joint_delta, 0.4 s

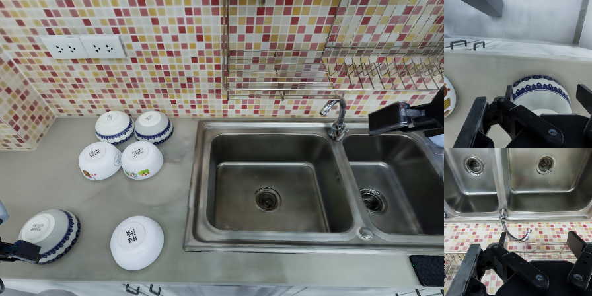R joints -3 -63 -8 -160 -4 127 -6, 351 -307 392, 49 -1 -87, 1 100 0, 88. L joints 50 -23 -1 -175 -2 154 46, 195 480 92, 2 3 -100, -9 100 2, 88. Camera 73 -24 695, 62 3 -79, 3 -100 -2

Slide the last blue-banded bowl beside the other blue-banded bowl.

R500500500500500500500501 L482717506526464671526500
